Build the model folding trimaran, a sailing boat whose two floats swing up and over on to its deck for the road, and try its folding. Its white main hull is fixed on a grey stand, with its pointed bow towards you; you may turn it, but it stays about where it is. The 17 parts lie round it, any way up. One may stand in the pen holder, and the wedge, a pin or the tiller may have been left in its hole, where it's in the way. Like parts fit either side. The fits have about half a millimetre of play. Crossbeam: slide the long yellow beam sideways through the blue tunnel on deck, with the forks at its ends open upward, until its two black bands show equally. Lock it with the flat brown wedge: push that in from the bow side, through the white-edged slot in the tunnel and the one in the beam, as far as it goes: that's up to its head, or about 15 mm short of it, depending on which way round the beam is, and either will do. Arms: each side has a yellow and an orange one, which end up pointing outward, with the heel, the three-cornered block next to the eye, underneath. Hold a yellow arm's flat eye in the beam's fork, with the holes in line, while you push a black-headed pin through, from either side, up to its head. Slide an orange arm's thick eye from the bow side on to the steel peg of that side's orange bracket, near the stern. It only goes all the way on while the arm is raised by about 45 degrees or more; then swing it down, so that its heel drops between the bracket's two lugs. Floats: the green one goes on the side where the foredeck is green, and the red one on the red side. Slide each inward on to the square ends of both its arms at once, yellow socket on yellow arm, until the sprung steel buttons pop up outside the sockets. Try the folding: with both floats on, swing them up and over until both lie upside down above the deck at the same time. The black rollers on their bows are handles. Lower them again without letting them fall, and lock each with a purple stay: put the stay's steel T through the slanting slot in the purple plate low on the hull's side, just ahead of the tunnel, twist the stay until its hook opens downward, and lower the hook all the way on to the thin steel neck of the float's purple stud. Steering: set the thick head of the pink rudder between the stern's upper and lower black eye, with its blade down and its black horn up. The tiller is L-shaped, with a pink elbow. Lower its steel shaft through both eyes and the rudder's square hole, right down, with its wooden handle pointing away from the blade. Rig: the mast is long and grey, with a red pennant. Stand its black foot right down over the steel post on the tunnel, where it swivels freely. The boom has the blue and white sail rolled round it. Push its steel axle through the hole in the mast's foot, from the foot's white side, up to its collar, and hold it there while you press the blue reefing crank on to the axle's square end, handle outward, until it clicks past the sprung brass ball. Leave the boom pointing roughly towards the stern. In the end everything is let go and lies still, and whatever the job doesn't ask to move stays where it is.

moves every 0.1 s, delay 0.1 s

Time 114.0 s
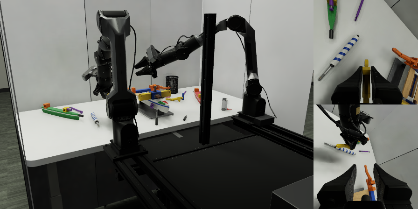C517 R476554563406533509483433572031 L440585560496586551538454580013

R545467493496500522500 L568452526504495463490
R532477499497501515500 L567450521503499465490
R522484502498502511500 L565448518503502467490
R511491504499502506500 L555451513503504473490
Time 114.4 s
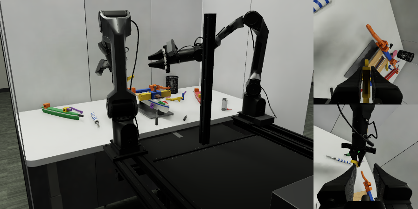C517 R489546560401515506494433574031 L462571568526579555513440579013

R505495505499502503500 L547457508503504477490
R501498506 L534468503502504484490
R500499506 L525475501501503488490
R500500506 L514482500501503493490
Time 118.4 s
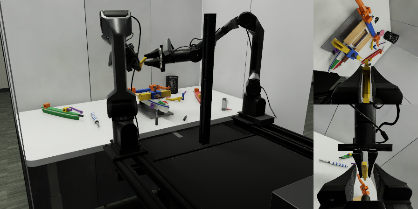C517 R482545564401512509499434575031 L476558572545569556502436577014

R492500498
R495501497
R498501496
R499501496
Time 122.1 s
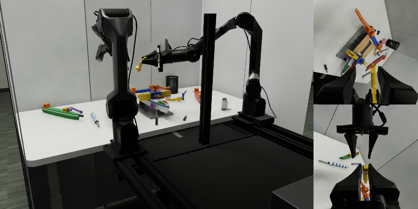C517 R480545563401513508498434575009 L457557562527579555514440579040

L430552499498501542500
R502500505499502499491 L433547502499507544500
R504501510498503498491 L437540503499512544500
R510504523495508496491 L448532506500518543500
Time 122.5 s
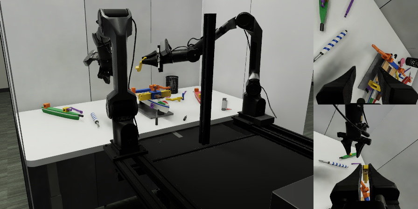C517 R480546563401514509497434575009 L436571561492585552543456579040

R516504535492512494491 L457526509501521542500
R530507551487519491491 L472521513502526539500
R540511562483524489491 L484519516502530536500
R552516565479528488491 L501518518503534531500
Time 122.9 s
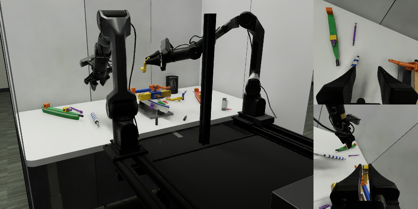C517 R487548577406524524505442581009 L424578563470576558576483562040

R559521563477529488491 L513519518503537527500
R567524555475530489491 L527520515503540523500
R572524549474531490491 L537522512503542520500
R577524539472532491491 L550525506503544515500
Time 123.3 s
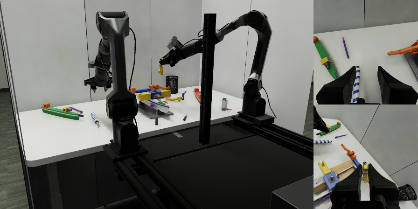C517 R507553597422544544528461588009 L429583568478567571597507524040

R581525531471533492491 L559527500502545511500
R584525519469534494491 L568528490502546507500
R586526510468535495491 L574528481501547503500
R584524496467534497491 L577526470501546498500
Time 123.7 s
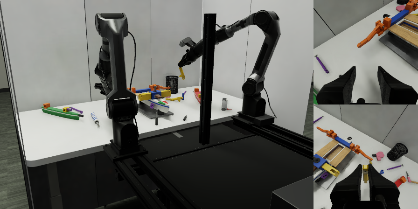C517 R533560606445565552558484580009 L449591567508565576595519475040

R581523487467534498491 L577524462500545495500
R567520480471529499491 L575519453499542491500
R555517477475525500491 L573516448498541489500
R538512479482518500491 L566512445497537487500
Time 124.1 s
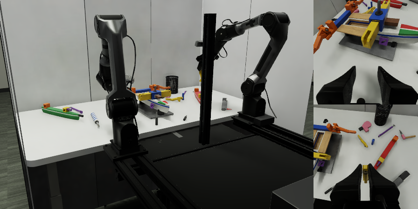C517 R556564601463582545581505558009 L473597555545563563573514434040

R527509483487513500491 L561509444496534486500
R515506490492507500491 L551511454496526487500
R509505494496504500491 L543515465497519489500
R505504496498502500491 L531516479497511492500
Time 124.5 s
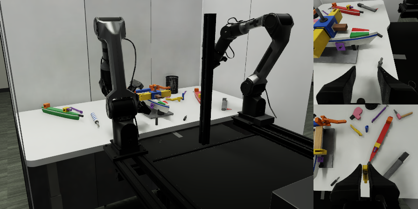C517 R561566598467586540587511549009 L489600541568559543550506414040

R504504497 L521515489498506495500
R504504497 L512508496498501496500
R504504497 L508504497498500496500
R504503498 L506501497498499496500
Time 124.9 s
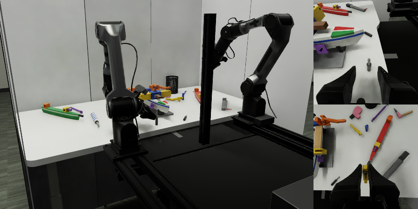C517 R561566598467586539587511549009 L493604539571558540546505411040

R504503498 L506500497498500496500
R504503498 L506500497498500496500
R503503498 L506500497498500496500
R503503498 L506500497498500496500
R503503498 L506500497498500496500
R503502498 L506500497498500496500
R503502498 L505499498499499497500
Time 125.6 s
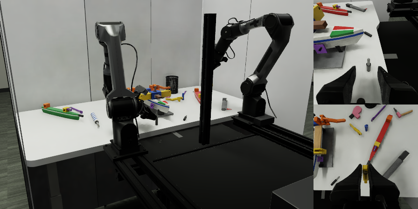C517 R562566598467586540587511548009 L494604539572557539545503411040

R502502498 L503499498
R502502498 L502500498
R502502498 L502500498
R502503498 L502500498
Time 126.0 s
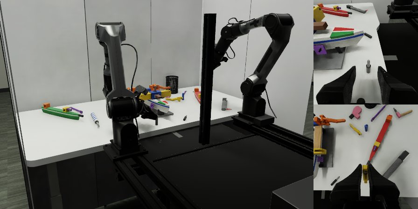C517 R562566598467586540587511548009 L494604539572556540546503411040

R502503498 L501500498
R502502498
R502502498
R502502498
R502502498
R502502498
R502502499
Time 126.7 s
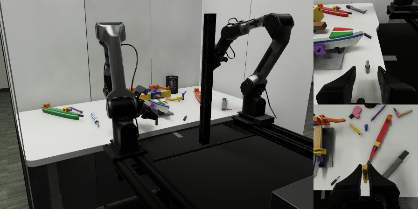C517 R562566597467586539587511548009 L494604539573556539546503411040

R501502499
hold
hold
hold
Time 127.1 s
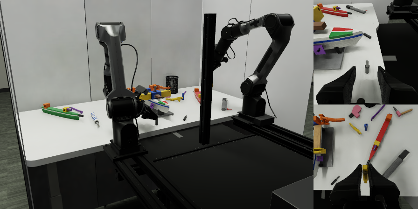C517 R562566597468586539587511548010 L494604539573556539546502411040

hold
L501503501
L503505502
L506510502
L508513503
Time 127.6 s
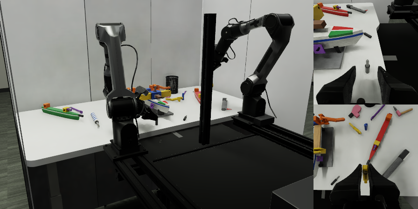C517 R562567597468586539587511547010 L495606539573556540547502412040

L507512502500500499500
L506510503
L506508503
L506507503
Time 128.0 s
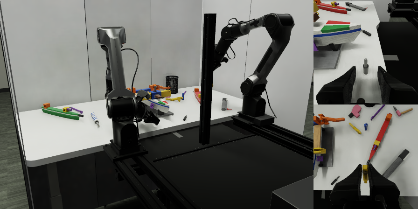C517 R562567597468586539587511547010 L497610539573556539547500412040

L504506504
L504506505
L504506505
L503504505
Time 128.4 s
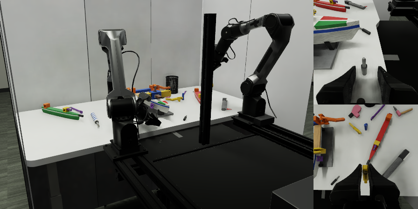C517 R562567597468586539587511547010 L498612539573556539547500412040

L502502504501501501460
L501500504501501501460
L501500504501501501474
L500500503501501501491
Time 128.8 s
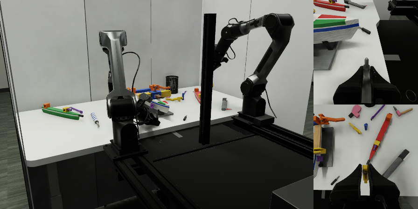C517 R562567597468586539587511547010 L499613539573556539547500412010

L500500503501501501491
L500500503501500500491
L500500503
L500500503
L500500503
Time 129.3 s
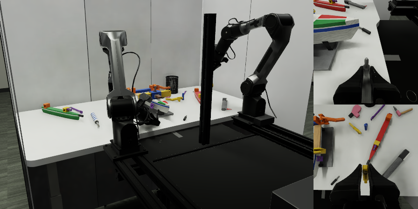C517 R562567597468586539587511547010 L499613540573556539547500412010

L500500503
L500500502
L500500502
L500500502
L500500502
L500500502
L500500502
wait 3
